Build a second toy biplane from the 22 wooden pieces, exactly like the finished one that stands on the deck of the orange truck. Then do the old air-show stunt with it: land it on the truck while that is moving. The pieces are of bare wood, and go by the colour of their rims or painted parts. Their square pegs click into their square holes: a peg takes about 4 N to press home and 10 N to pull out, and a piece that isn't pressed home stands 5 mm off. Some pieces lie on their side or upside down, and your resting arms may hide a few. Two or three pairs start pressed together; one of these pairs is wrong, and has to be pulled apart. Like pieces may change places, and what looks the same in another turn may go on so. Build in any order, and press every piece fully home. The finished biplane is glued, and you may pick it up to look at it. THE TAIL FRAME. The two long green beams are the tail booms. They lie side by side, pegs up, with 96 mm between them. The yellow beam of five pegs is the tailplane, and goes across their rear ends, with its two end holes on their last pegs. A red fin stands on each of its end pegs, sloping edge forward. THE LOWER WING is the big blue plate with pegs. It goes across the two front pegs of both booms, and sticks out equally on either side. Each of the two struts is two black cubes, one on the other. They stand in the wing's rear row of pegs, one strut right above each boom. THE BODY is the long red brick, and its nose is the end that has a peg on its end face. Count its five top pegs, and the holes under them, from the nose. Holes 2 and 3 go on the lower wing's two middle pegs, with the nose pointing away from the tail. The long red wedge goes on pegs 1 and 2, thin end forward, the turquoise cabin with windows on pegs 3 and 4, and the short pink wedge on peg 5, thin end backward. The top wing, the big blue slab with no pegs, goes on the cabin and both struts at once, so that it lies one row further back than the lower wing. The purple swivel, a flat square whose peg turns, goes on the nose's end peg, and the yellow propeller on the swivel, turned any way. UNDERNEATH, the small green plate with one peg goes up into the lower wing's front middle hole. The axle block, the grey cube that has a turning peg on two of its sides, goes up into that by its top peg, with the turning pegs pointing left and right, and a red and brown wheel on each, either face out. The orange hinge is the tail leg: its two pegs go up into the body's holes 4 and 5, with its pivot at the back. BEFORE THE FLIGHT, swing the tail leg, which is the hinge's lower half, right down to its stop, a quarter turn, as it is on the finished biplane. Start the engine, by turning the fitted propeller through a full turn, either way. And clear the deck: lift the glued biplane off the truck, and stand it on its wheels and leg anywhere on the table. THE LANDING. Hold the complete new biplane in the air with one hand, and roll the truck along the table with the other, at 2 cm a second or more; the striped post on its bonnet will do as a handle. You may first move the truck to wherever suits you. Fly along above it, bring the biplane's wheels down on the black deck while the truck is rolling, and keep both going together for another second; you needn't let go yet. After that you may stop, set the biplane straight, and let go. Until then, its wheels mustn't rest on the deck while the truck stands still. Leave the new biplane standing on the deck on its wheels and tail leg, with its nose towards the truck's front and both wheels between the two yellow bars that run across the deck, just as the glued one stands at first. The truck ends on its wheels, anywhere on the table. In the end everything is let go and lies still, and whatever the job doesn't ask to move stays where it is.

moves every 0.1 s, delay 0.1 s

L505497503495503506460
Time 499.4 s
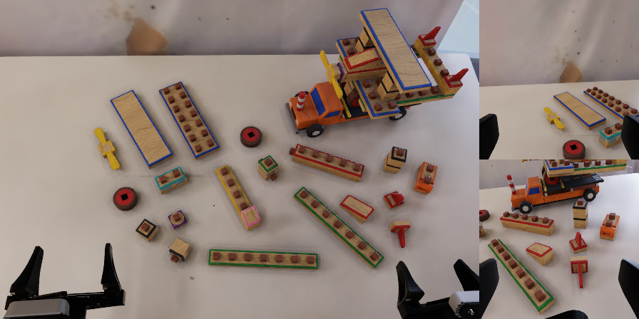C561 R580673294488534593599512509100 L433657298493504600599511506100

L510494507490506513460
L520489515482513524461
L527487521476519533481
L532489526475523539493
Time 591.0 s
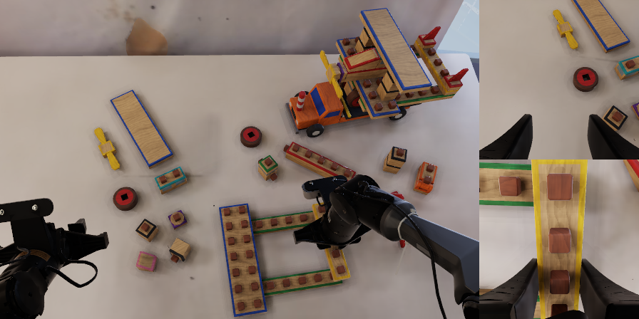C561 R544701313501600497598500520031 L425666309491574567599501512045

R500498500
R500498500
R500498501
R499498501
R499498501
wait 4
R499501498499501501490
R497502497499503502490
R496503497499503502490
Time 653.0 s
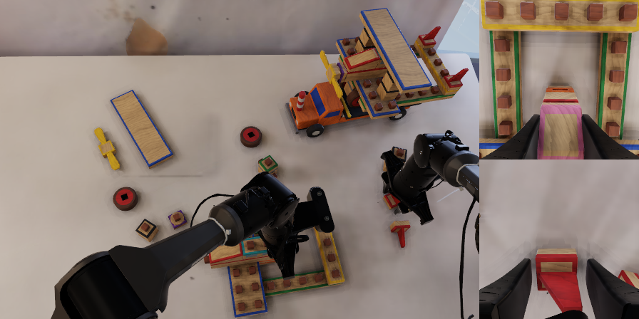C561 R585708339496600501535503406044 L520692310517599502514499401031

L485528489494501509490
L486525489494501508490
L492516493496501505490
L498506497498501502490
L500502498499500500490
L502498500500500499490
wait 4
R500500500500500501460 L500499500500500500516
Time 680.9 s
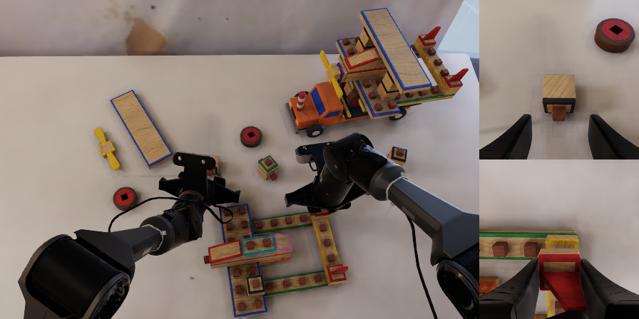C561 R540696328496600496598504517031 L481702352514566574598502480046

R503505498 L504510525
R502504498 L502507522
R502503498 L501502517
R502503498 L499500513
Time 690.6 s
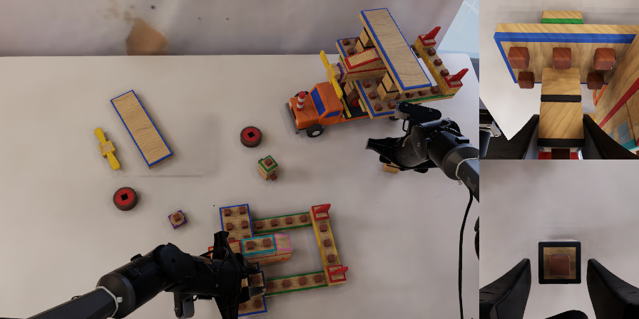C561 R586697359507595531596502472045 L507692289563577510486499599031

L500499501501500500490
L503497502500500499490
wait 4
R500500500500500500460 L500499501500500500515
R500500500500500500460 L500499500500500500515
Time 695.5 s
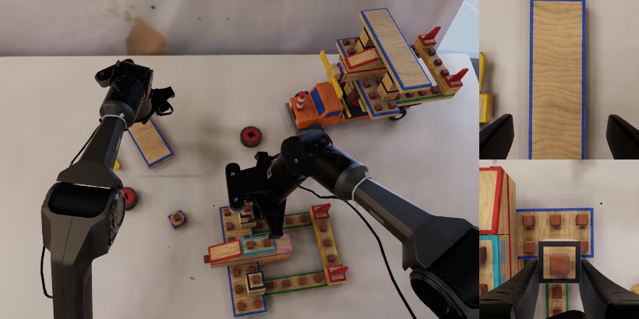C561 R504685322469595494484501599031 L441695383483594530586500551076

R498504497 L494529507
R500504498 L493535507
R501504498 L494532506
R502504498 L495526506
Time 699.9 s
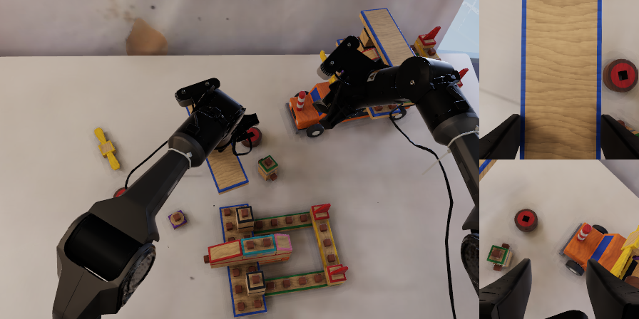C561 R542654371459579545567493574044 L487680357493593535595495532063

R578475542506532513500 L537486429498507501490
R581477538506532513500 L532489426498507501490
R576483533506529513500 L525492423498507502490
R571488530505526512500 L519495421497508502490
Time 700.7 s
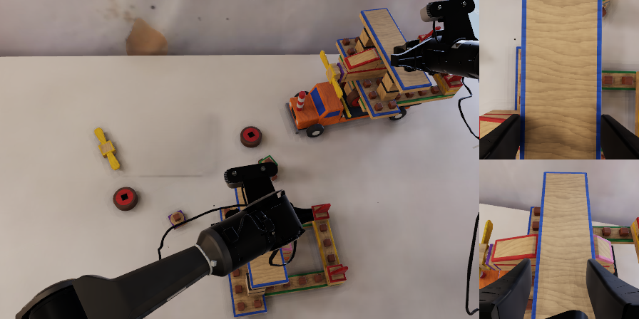C561 R581649394475567570596509527044 L507677309496595532599500513063

R504495503 L499511490
R503493502 L499504497
R503494501
R503494501 L498500498
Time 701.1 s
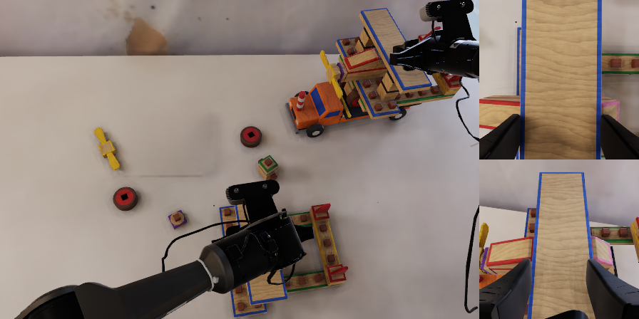C561 R581649394475567570596509526044 L506680307495595531599501513063

R503495501 L498500498
R502495500 L498499498
R501496500 L499499498
R501496500 L499499498
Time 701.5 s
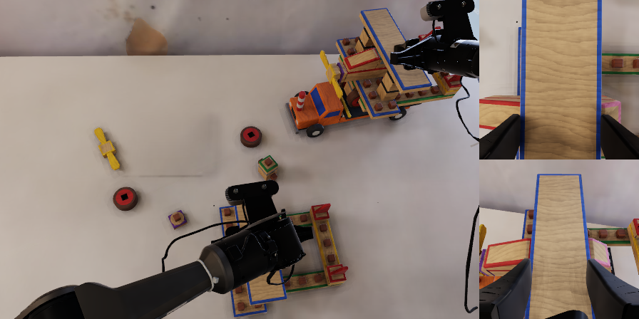C561 R581649394476567571596508525044 L506680307495595531599501513063

R500497500 L500499499
R500498500 L500499499
hold
hold
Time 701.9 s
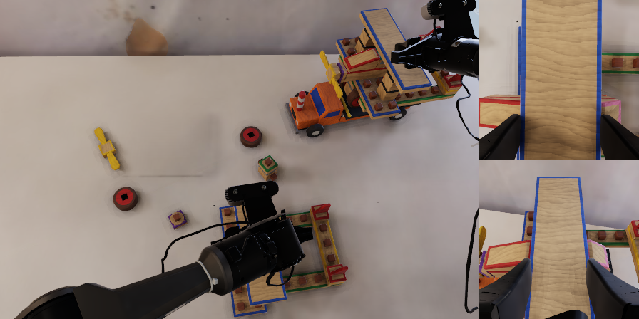C561 R581648395476566571596508525044 L506680307495595532599501513063

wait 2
R499502502500500501534 L502501500501501500490
R498504505500500501534 L504503499502501501490
R497509511500499501519 L503504499
R495514516 L502505500
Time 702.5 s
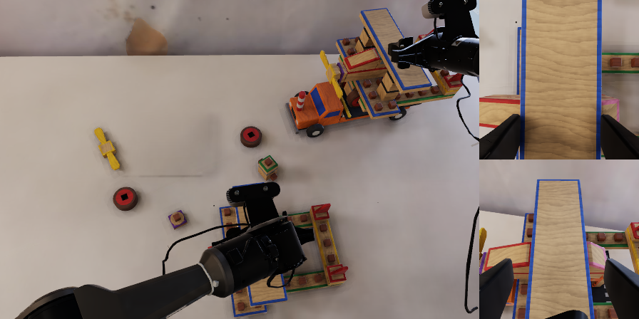C561 R582647395476565572597508525076 L506680307495594533599501513063

R493521520 L501505500
R492524523 L501505500
R492522520 L501505500
R494520516 L501505501
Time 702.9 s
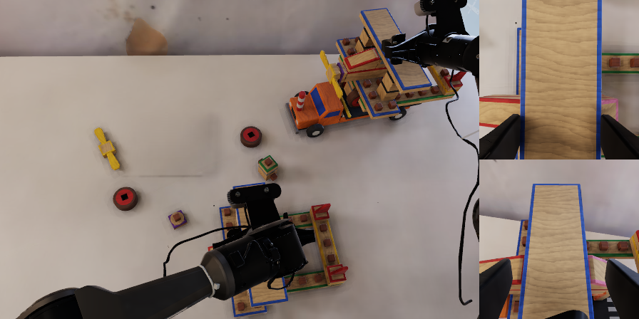C561 R580651402475565572596508525077 L507680307495594534599501513063

R496515511 L501505501
R497511508 L500505500
R499509504 L500504500
R499508502 L500503500
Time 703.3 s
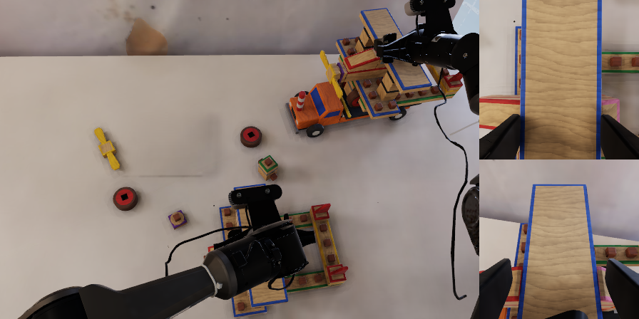C561 R578655405475565572596509526077 L507681307495594533599501512063

R499508501 L500503501
R499507501 L500503502
R499507501 L500504501
R499508501 L500505501
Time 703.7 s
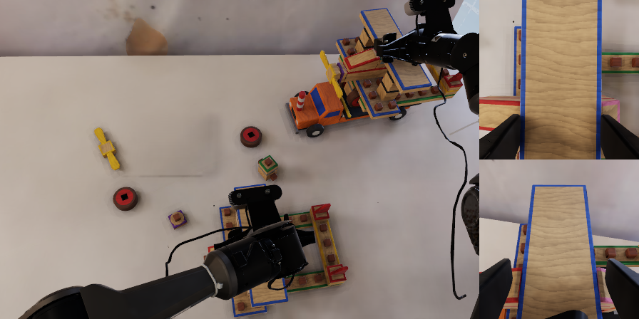C561 R579655405475565572596509526077 L507682307495594534599501513063

R499507500 L497516496497499502490
R499505500 L493525491494499504490
R499502499 L489535484490498507490
L484548478487497509490
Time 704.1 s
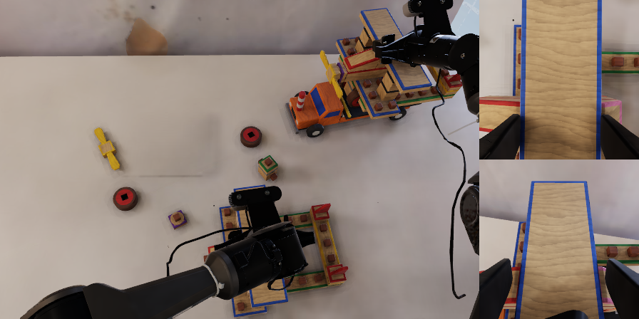C561 R578656405475565571596509526077 L507683307494594534599501513063

L484545479487497509490
L485543480488497509490
L491524488493498505490
L496507496497499502490
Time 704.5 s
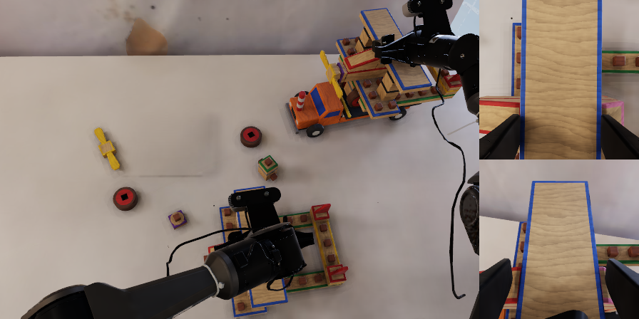C561 R578656405475565571596509526077 L507684307495594533599501513063

L499501499499500501490
L501497503501501500490
L500499502
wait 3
R500499500500500500460 L500499500500500500515
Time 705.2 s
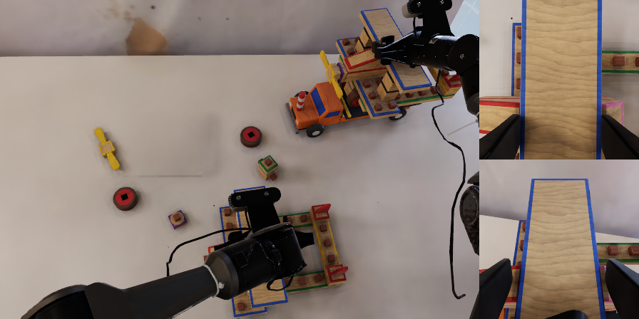C561 R578657405475566571596509526077 L507684307495594533599501513063

R500500500500500500460 L500498500500500500515
R500499500500500500460 L499485496500500500512
R500500500500500500460 L499471492
R500496500500500500460 L475466505498502498500
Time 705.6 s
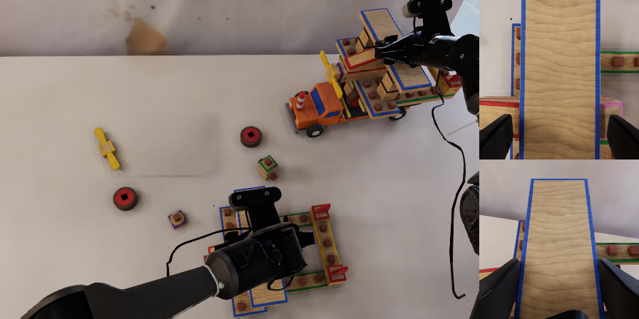C561 R578657405475566571596509526064 L507683307495594534599501512077

R500493500 L450467518496503496500
R500488500 L429476526497503494500
R500484500 L421485526498503494500
R500478499 L420489519502504493500
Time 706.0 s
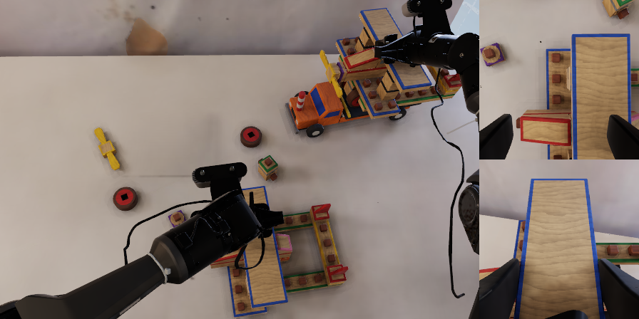C561 R578657406475567570596509525064 L491673313500595532599497510077

R500472499 L421490515506504492500
R508471493 L421490507511503494500
R516469489504499499490 L420490502515502495500
R530467479506499499490 L420490494519500500500
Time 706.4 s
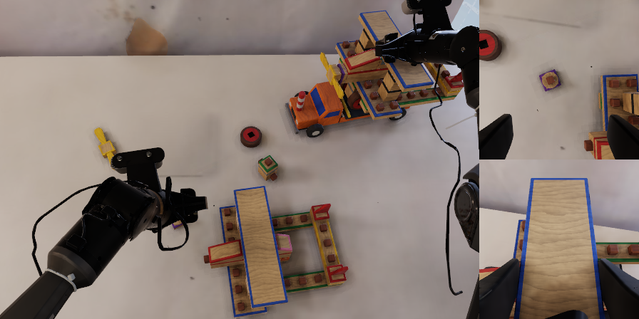C561 R578656404475570566596510526064 L462670318507592538599490507077

R543464470507498498490 L421490488522499504500
R550465464508499498490 L429492483522496508500
R552465463510500498490 L435494481521495512500
R549468461511501497490 L453495484516495510500
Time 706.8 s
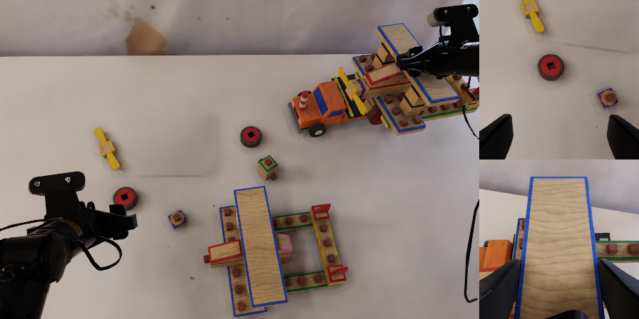C561 R589656393472573562595512529064 L435668313501582557599493508077

R546471461511501496490 L468496489512496509500
R541476460511502496490 L485496495507498504500
R537479460511502498490 L494497499504499501500
R531479460512504499490 L499497501
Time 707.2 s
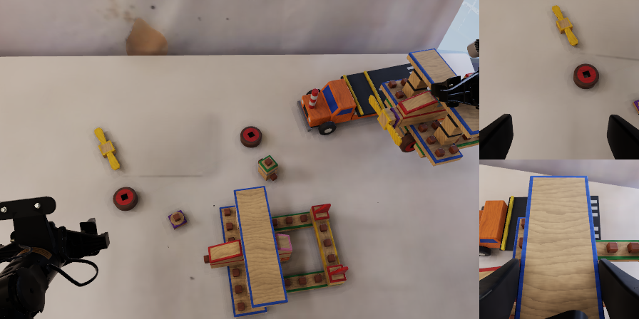C561 R603659377473574561595510530064 L425667309491575565599502511077

R528481461513504499490 L501497501
R525486461512506499490 L501498501
R524491461511506499490 L501498501502499499500
R521496461510507499490 L501498501
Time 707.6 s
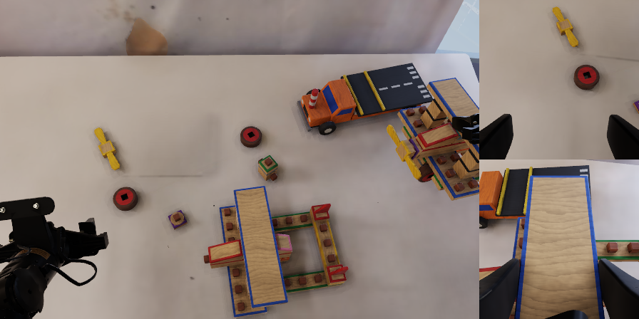C561 R611663360473573563595511528064 L425667309491575566599502511077

R519500461509507499490
R514503469509507499490
R511506477508506499490
R509502490508505499490
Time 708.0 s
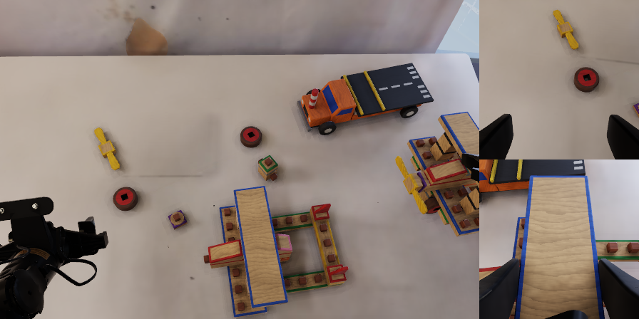C561 R614672345475572565597512523064 L425666309491574567599502512077

R508496499508504499490
R509493503506504499490
R508492504505504499490
R508492504504504499490
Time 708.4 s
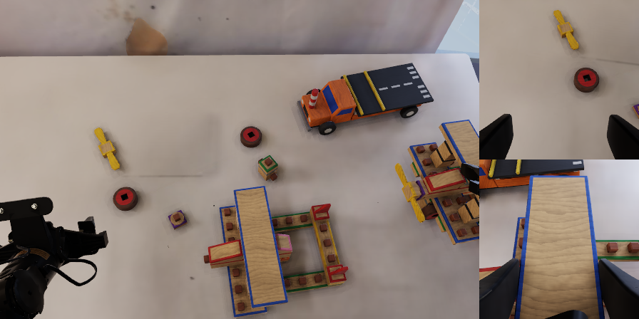C561 R614673342477569569597510523064 L424666309491574567599501512077

R508492505504503499490
R508492505503503500490
R508492505503503500490
R507492504503503500490
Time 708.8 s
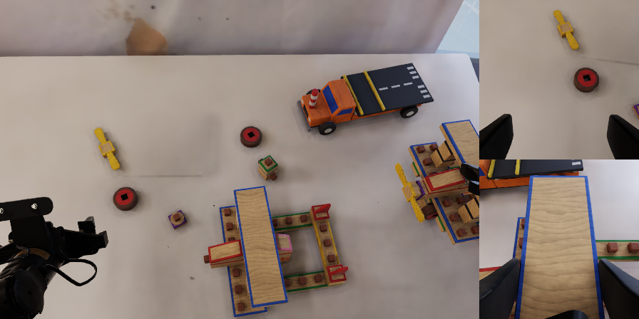C561 R614673342477569569597510522064 L425666309491574567599501512077

R506493504503502500490
R504493503
R501494502
R497494502
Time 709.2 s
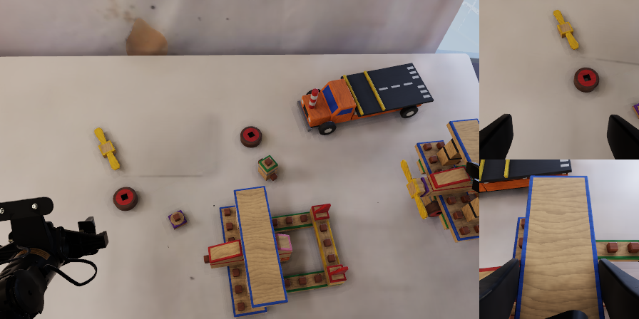C561 R617673343481568571598509518064 L425666309491574567599501512077

R496494502
R496495501
R496496501
R496497500
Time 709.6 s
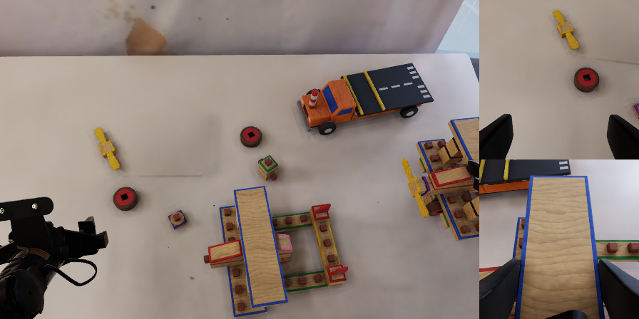C561 R618673343480567571598509519064 L425666309491574567599501512077

R498498500
hold
hold
hold
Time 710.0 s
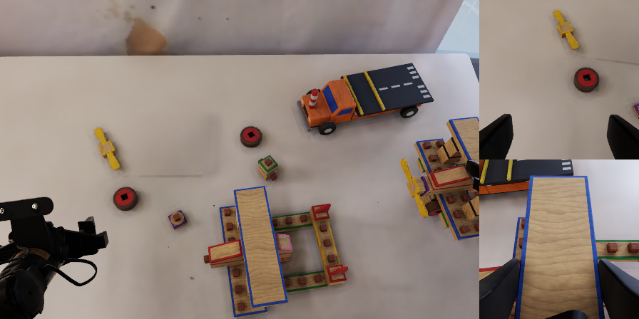C561 R617672343479567571598509520064 L425666309491574567599501512077

R499502500499500499490
R500506500
R500508500497500499490
R501510500497501498490
R502511500497501499490
R503511499497501499490
R503510498497501500490
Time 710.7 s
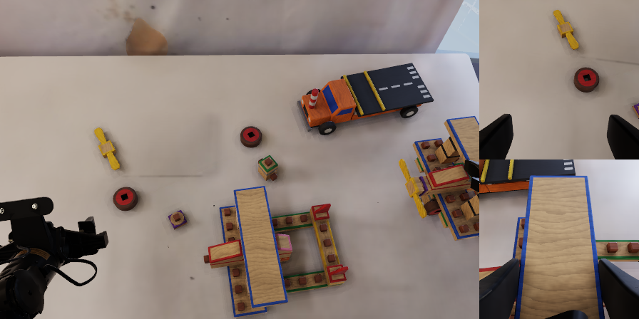C561 R616673343480568571598508521064 L425666309491574567599501512077

R503509498497501500490
R503509498497501500490
R503508499
R503508499
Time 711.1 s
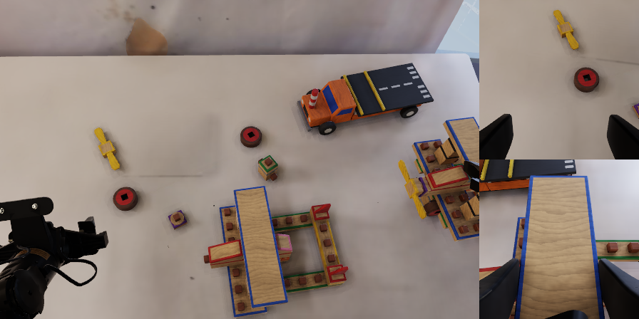C561 R616673343479568570597508521064 L425666309491574567599501512077

R503507499
R502506499
R501505499
R501505499
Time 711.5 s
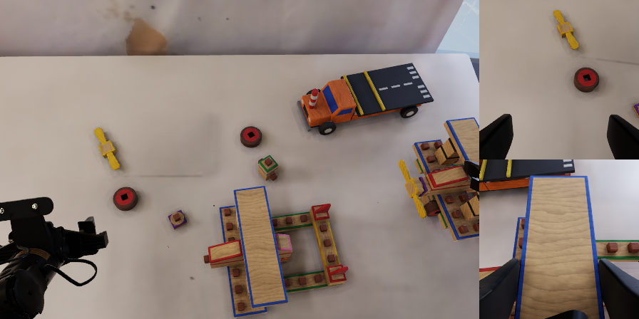C561 R616673343480568570598509520064 L425666309491574567599501512077

R501505499
R501505499
R500504499
R500504499
R500504499
R500503499
R500503499
R500503499
R500503499
R500503499
R500503499
R500503499
R500502499
R500502499
R500502499
hold
R500500499500500500515
R500498499500500500515
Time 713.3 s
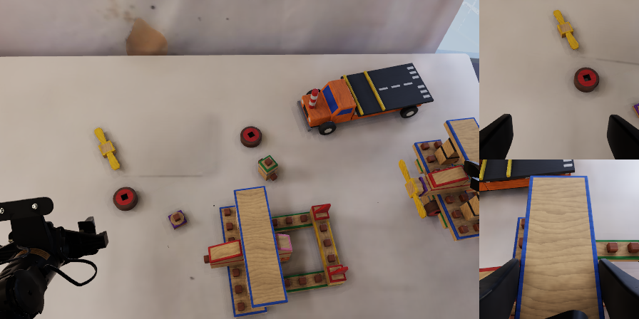C561 R616673344480569570598509520064 L425666309491574567599501512077

R501488490500500500512
R501476480
R477467493498493500500
R451463510495486500500
